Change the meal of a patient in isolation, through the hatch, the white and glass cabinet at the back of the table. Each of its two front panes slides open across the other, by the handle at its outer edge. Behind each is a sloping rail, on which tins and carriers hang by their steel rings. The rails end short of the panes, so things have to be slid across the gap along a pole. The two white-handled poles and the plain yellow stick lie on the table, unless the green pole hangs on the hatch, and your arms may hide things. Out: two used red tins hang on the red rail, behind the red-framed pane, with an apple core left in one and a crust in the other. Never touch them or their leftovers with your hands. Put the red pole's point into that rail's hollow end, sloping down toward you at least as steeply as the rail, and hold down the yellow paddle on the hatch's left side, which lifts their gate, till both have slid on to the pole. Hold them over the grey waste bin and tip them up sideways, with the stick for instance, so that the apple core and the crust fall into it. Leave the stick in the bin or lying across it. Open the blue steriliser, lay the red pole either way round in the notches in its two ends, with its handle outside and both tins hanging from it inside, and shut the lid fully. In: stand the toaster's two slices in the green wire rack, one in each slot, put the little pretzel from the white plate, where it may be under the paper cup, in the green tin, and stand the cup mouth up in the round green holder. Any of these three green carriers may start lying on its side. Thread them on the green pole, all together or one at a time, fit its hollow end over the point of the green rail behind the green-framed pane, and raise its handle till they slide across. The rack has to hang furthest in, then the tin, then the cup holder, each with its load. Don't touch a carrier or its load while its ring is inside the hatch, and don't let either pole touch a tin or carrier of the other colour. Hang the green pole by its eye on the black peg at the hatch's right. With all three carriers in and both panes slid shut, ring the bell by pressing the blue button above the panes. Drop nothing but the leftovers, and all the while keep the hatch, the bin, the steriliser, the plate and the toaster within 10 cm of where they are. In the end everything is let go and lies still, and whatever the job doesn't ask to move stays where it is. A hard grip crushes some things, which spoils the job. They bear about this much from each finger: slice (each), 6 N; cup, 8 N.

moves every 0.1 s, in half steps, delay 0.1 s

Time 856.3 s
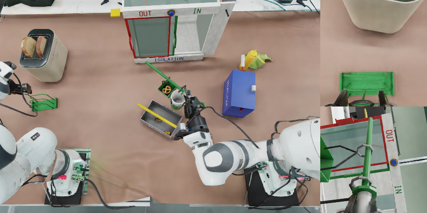C571 R529681330479505598517402508018e625590266 L334717344497598521598499518045e401593254

hold
L504500500
L506500502
L506498502
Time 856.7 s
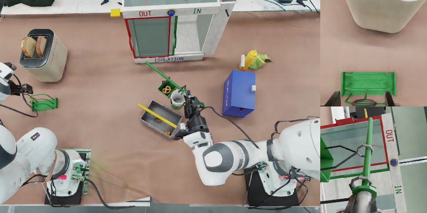C571 R529681330479505598517402508018e625590266 L333718344496598521598500519055e401593254

L504498502
hold
hold
hold
